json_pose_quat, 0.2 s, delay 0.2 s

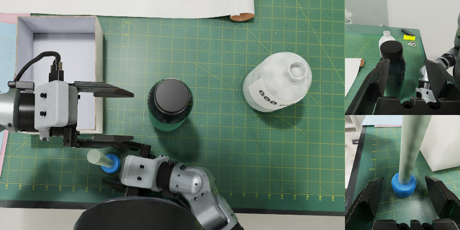R 134 79 18, 16 89 -42, 98 -18 -1, 62. L 200 40 259, 1 -98 -21, -100 -2 4, 51. Camera 149 2 784, 10 -4 -99, 3 -100 5
{"right": {"position": [0.134, 0.079, 0.018], "rotation": [0.347, -0.650, -0.536, -0.412], "gripper": 0.062}, "left": {"position": [0.200, 0.040, 0.259], "rotation": [0.453, 0.563, -0.536, 0.437], "gripper": 0.051}}

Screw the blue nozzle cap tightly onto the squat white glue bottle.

{"right": {"position": [0.133, 0.087, 0.011], "rotation": [0.349, -0.651, -0.538, -0.405], "gripper": 0.021}, "left": {"rotation": [0.453, 0.563, -0.535, 0.436], "gripper": 0.050}}
